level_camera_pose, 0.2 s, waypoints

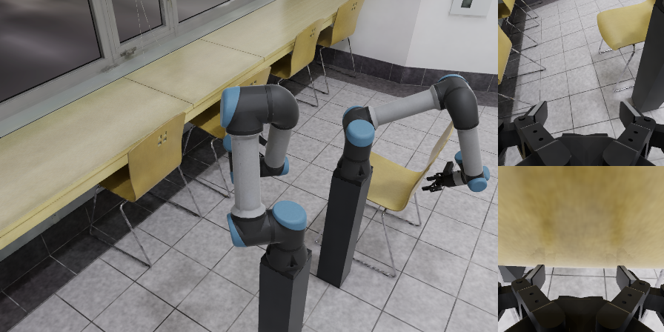R 923 1470 1709, -67 60 44, 54 0 84, 85. L 46 1126 1499, 37 69 62, 69 24 -68, 85. Camera 1249, 0 62 78, 100 0 0
R731868677433560544554500584085 L512782625537569562569524432085

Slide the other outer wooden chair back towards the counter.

R726868680433560544554500584085
